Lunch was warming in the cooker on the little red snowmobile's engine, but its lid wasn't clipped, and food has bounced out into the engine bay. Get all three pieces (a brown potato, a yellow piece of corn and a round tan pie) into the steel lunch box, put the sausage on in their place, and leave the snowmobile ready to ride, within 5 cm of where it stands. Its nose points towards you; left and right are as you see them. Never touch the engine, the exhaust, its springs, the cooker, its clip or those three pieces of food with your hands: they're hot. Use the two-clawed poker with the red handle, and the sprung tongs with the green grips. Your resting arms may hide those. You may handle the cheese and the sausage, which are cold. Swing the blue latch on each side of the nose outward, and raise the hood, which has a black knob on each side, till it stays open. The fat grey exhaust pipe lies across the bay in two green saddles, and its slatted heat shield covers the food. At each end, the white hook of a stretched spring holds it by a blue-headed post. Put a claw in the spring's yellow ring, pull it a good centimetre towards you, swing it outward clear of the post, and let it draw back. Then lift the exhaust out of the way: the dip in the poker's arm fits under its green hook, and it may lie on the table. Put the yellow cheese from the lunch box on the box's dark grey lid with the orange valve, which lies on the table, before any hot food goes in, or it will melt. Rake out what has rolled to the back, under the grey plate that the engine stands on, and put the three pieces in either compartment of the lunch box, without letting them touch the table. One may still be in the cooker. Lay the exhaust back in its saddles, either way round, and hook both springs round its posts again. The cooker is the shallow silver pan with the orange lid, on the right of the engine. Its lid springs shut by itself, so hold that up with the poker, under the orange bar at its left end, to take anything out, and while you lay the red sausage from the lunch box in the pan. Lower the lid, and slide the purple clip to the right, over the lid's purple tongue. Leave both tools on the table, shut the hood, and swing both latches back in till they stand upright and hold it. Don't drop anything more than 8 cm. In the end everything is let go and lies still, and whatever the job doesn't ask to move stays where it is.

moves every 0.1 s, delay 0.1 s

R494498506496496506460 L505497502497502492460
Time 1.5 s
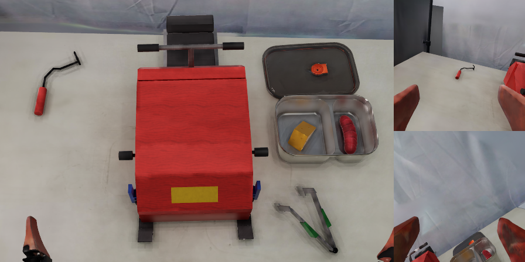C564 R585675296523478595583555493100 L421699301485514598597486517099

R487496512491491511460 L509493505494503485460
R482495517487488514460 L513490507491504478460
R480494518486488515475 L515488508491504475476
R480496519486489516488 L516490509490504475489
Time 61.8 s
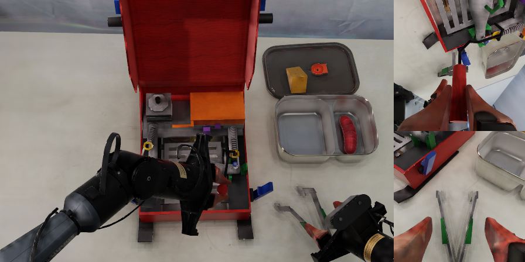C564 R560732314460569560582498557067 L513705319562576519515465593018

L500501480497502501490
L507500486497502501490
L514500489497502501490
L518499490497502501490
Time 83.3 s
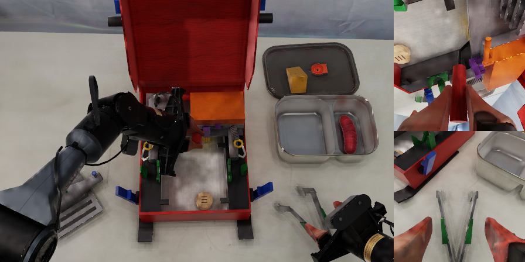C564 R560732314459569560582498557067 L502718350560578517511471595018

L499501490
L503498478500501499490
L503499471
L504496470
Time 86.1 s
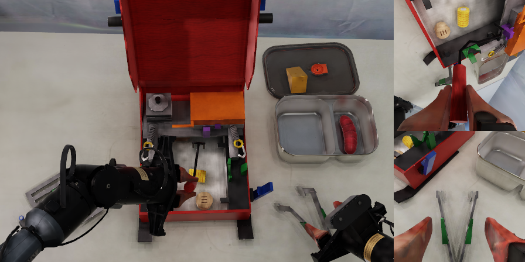C564 R560732314459569560582498557067 L499705322561574528511457590018

hold
hold
hold
hold
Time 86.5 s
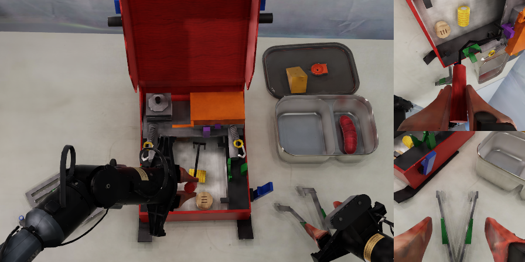C564 R560732314459569560582498557067 L499705321562574528511457590018

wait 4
L486505501500496500490
L471510501500492500490
L471510502500492500490
L483520504500495500490
L494531506
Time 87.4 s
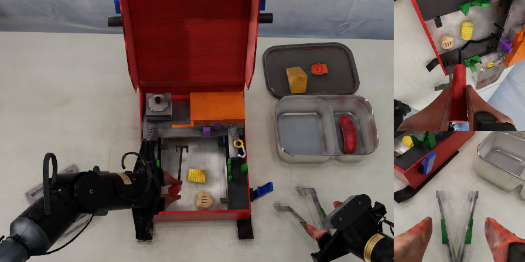C564 R560732314459569560582498557067 L491708321560574530505459591018

L498527506
L499525506
L500520505
L500516504
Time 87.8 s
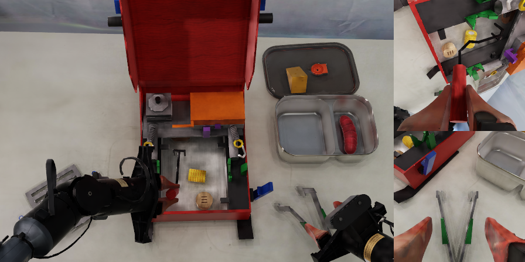C564 R560732314459569560582498557067 L491715322560573531504458591018

L499511504
L500504516
L501500528499501501490
L500500536
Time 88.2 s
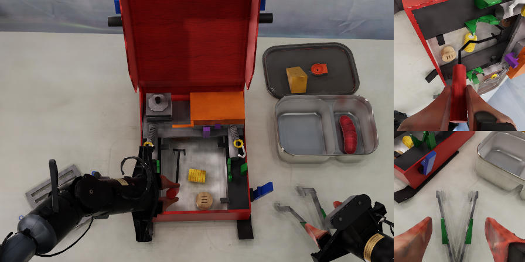C564 R560732314459569560582498557067 L491717325560573533503457590018

L499502536500503502490
L497504536501503503490
L497503537501502503490
L498502535500501502490
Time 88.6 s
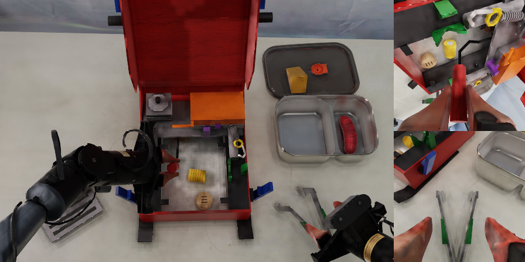C564 R560732314459569560582498557067 L490717337560573533504457590018

L498502535499500501490
L499502524
L499502513
L500504508494501501490
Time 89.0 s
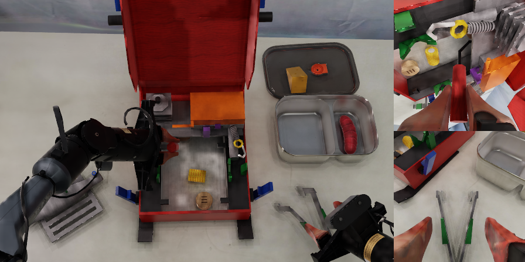C564 R560732314459569560582498557067 L490717346559574532504457590018

L500505509489501501490
L499505510485500501490
L498507511484500501490
L498507507488500501490
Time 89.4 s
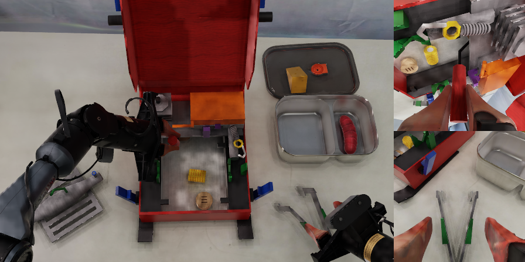C564 R560732314459569560582498557067 L490717349560577524505467594018

L498507503493500502490
L502505491497501501490
L506503481499501500490
L506502474
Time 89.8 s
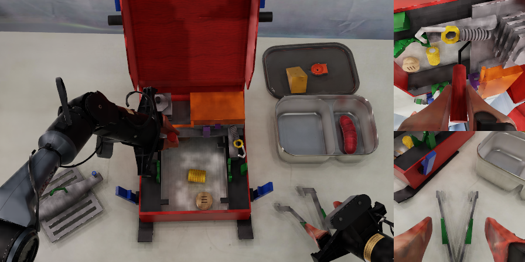C564 R560732314459569560582498557067 L490718349559579519504474596018

L506500473
L505499476
L504500477
L504500477
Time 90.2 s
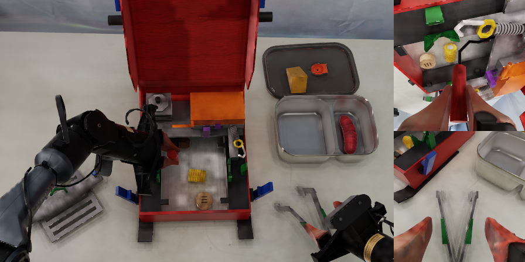C564 R560732314459569560582498557067 L490718340559579518505475597018

L504500476
L503500476
L503500476500499500490
L503500477
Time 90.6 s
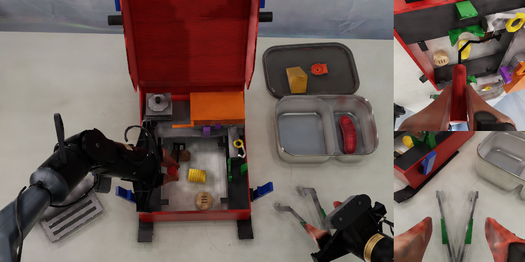C564 R560732314459569560582498557067 L490718332559579518505474597018

L502501477
L502501485
L502500492
L501490496507500500490
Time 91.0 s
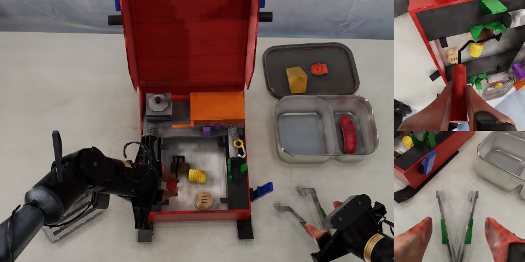C564 R560732314459569560582498557067 L490718325559579518505474596018

L500481496514501501490
L496480496519503500490
L493483497520504499490
L491494499519508498490
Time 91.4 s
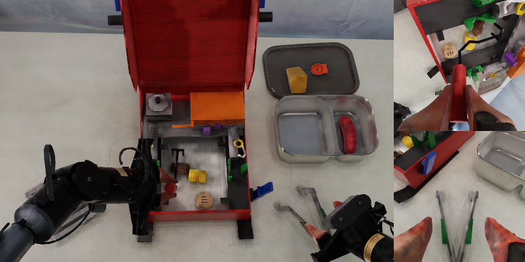C564 R560732314459569560582498557067 L489713323560575528506461592018

L490501501518511498490
L493503503513508499490
L495504502510507499490
L497505501507506499490
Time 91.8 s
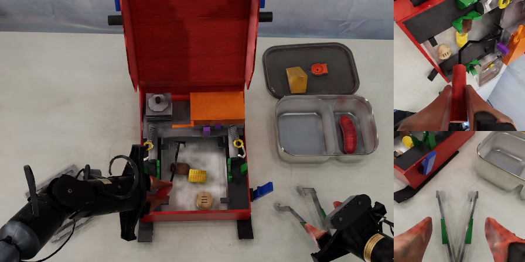C564 R560732314459569560582498557067 L487713323565568533514446583018

L497507500506507500490
L499506500503505500490
L498506500503504500490
L498507499503505499490
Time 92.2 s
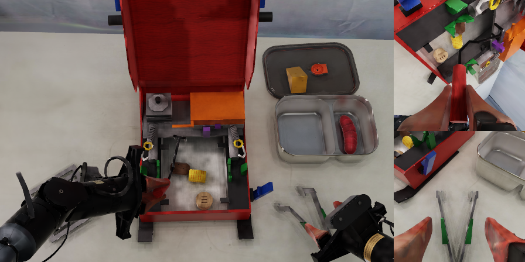C564 R560732314459569560582498557067 L485714324568565536517439577018

L499507498501504499490
L501506498500503499490
L503503499
L503501501500501500490
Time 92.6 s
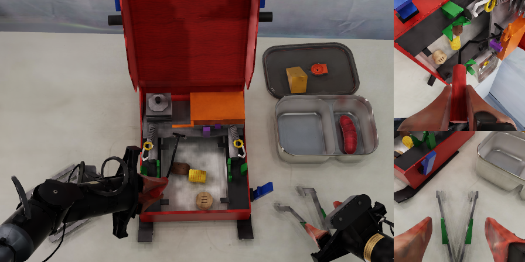C564 R560732314459569560582498557067 L484714324569563537519436575018

L503501501
L503501500
L502501500
L502501501
L502501501
L503502500
L503501500
L502501501
L502501501
L502501501
L502502500
L502502501
L502501501
R497513499499499501500 L503502503498501500490
R493527499499497502500 L503503505497501500490
R494531499500497501500 L503503505497501500490
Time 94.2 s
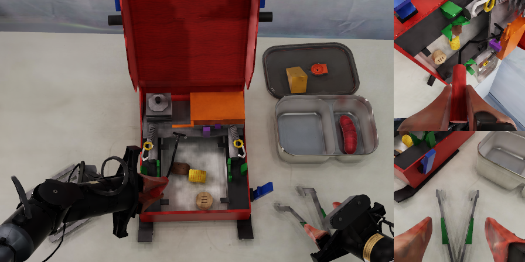C564 R559734314459569559582500558068 L485714324569562537518436575018

R496528501 L502503502
R498521503 L502502506499503500490
R498517503 L502502511500503501490
R498510502 L501502515500503501490
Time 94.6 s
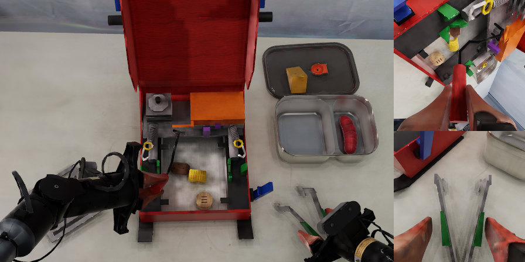C564 R558744314457569558581501559068 L485714326569563536518437575018

R499505501 L501502516
R499501500 L501502512
R498500499 L502502506
R498500499 L502490500
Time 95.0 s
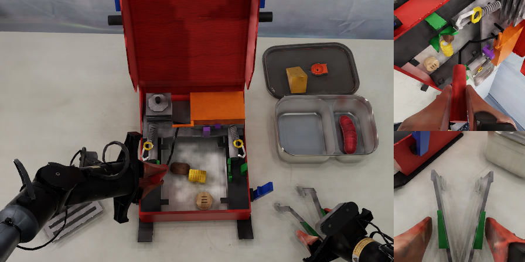C564 R558746315457569558581500559068 L484714331569563536519436575018

L502478498499501499490
R499500499500500500475 L502470500
R499500499500500500475 L502467502
R499500499500500500485 L502471505
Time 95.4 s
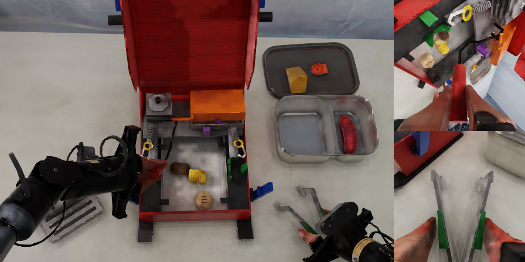C564 R558745315457569558581500559052 L484709332568563537518437576018

R499500498 L502475508499502501490
L501476514
R499500498 L500477518
L498483521
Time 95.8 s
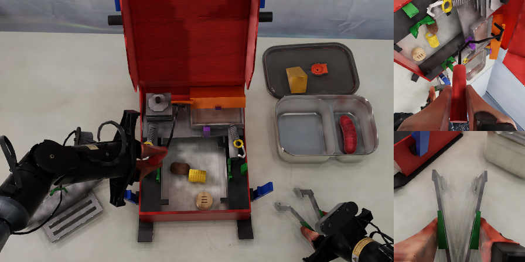C564 R558745315458569559581500559044 L485700335569563536519437575018

L498489523
L498494523
R499500498 L498496523
L499499515
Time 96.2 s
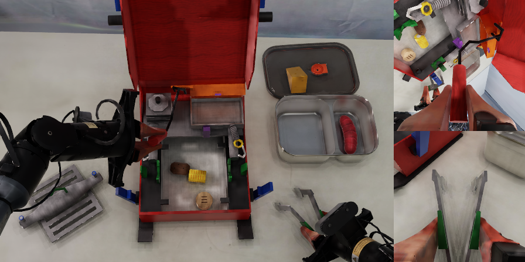C564 R558745315458569559581500559044 L484695342569563535519437576018

L499501508
R500485499502503500500 L501501504
R501471497503507501500 L502500503501500500490
R507465507505511501500 L502501503
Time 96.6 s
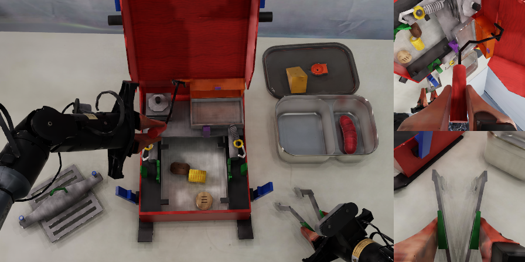C564 R558743314459568560582498558044 L484694344569563535519437576018

R512467517507513501500 L502502503
R515471523507513500500 L502502502
R520472531509514498500 L502502503
R524471537510515496500 L502502503
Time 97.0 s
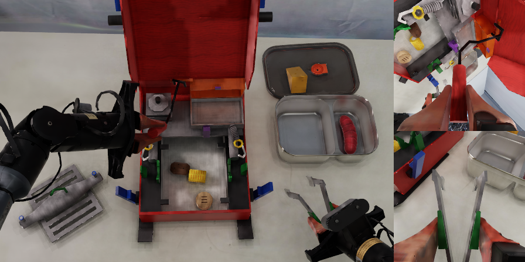C564 R561734317467564569588495547044 L484694344569563535519437575018

R523474535509514496500 L502502503
R523472534509514497500 L501502503
R524469534509515498500 L501502503
R522470531508514498500 L501502503
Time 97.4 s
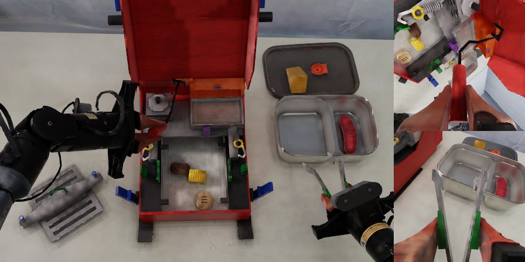C564 R567727327481560578594488532044 L484694344569563535519437575018

R521466530508516500500 L501502502
R520463530507517502500 L501502502
R517466526506515503500 L501502502
R515471526502515504500 L501502502
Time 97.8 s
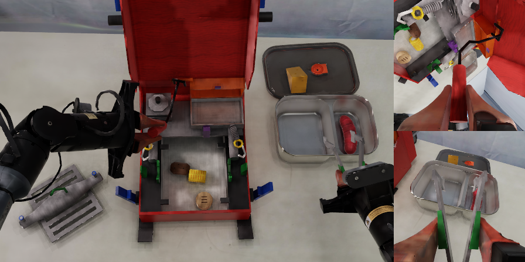C564 R574719335495555584598487515044 L484694344569563535519437575018

R514475528498515504500 L501502502
R516483531492512500500 L501502502
R517493531486509497500 L501502501
R512499521488505497500
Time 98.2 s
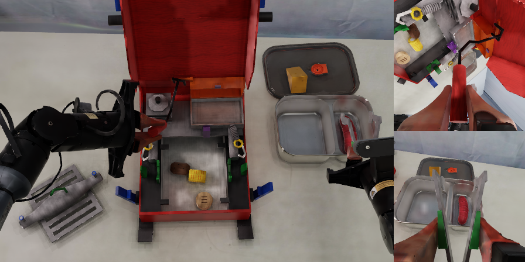C564 R579713344506558581599489500044 L484694344569563536519436575018

R511502518486503496500
R510502518485503496500
R509500518487502497500
R508500516486502497500
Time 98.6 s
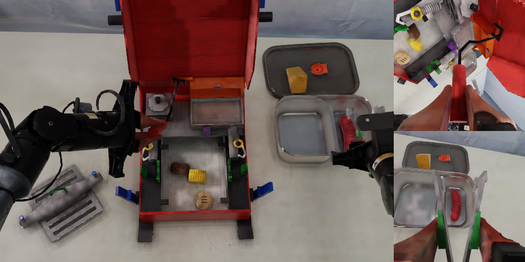C564 R583715349512571570599485499044 L484694344569563536519436575018

R506500514486501498500
R506499513486501498500
R504498509491501499500
R504498509488501499500
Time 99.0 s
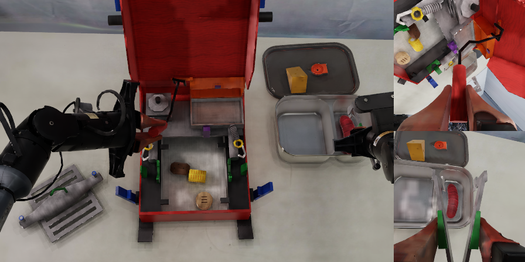C564 R584716352514581557599483500044 L484694344569563536519437575018

R503499510484500499500
R503498509486500499500
R501498505487499500500
R500497503486499501500
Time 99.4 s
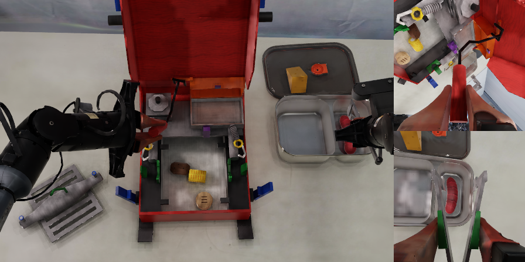C564 R585716354514589544598483503044 L484694344569563536519437575018

R500497504488499501500
R500496503490500501500
R500497503495500500500
R501497503
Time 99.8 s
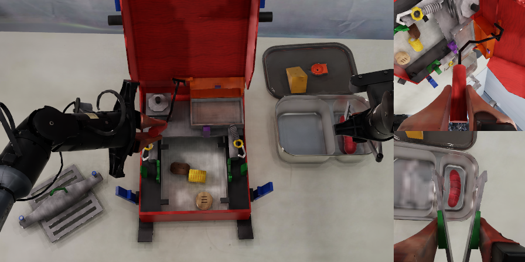C564 R584717354512594532599485507044 L484694344569563536519437575018

R502496503
R504495503
R503495504
R503495504
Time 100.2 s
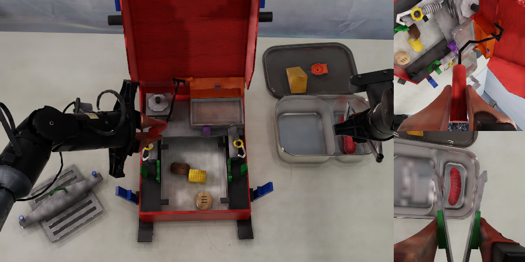C564 R584717354512594530599485507044 L484694344569563536519437575018

R503495504
R503495504
R503495504
R503495504
R503495504
R503495504
R503496503
